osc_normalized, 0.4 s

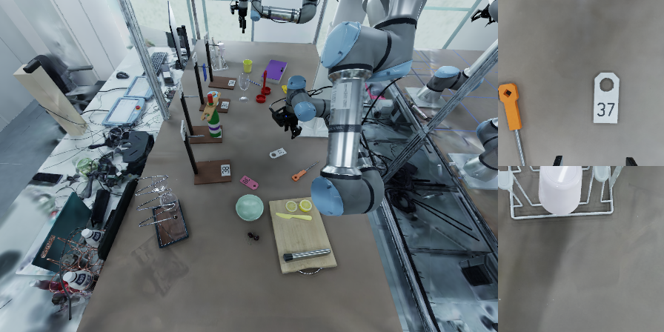R 518 -849 234, 5 -5 -100, 29 -96 6, 88. L 200 288 189, -9 -5 -99, 51 -86 0, 60. Camera 403 1107 996, 1 -59 -80, -100 -4 2

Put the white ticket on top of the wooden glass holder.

[0.000, 0.000, 0.000, 0.000, 0.000, 0.000, -1.00, 0.006, -0.041, -0.117, 0.006, -0.025, -0.002, -0.40]
